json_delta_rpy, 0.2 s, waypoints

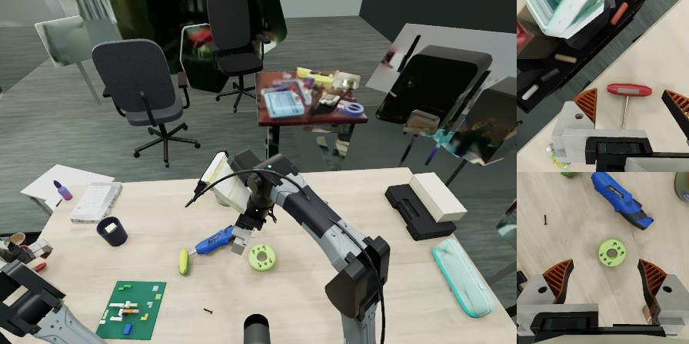R 321 8 211, 9 26 -96, 94 -35 0, 108. L 318 722 46, 21 23 -95, 72 -69 -1, 108. Camera -69 -7 831, 70 -3 -71, -6 -100 -1

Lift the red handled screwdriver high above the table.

{"right": {"position": {"x": -0.1, "y": 0.0, "z": 0.1}, "rotation": {"roll": 0.1, "pitch": 0.0, "yaw": 0.0}}, "left": {"position": {"x": 4.9, "y": -0.4, "z": -13.0}, "rotation": {"roll": -0.6, "pitch": -0.8, "yaw": -2.4}}}
